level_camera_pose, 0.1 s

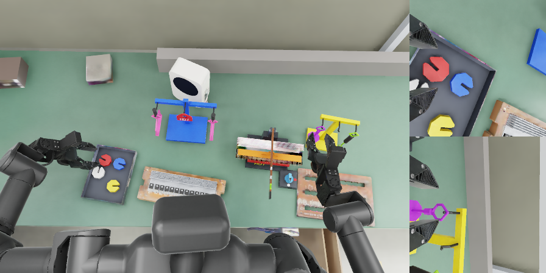R 439 1074 445, 12 39 91, 99 -2 -12, 48. L -422 1207 409, 54 83 17, 30 0 -95, 60. Camera 1278, 1 92 38, 100 -1 0
R610769361512539591599498488048 L394802352554583517530500405060

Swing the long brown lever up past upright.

R605770352505534594599485501048 L394802352554583517530500405061
